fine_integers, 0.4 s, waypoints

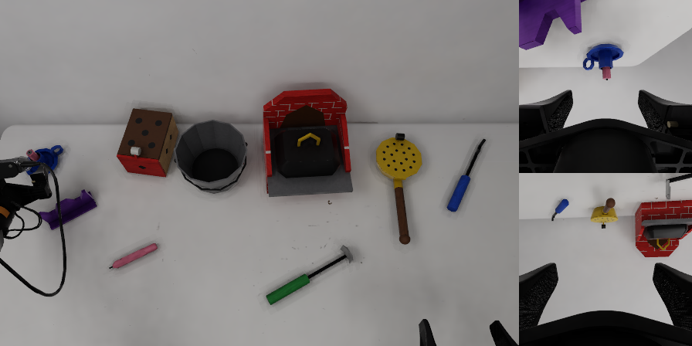R 181 -297 166, 95 -1 -32, 2 100 3, 100. L 474 472 101, 85 19 -49, -18 98 7, 88. Camera 143 -3 776, 44 0 -90, 0 -100 0
18145,-29716,16552,362,18914,159,9980,47374,47243,10106,-1470,20866,1764,8850

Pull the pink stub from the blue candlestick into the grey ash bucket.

18145,-29716,16551,362,18914,158,9980,50402,48778,2409,-1696,21061,930,8772
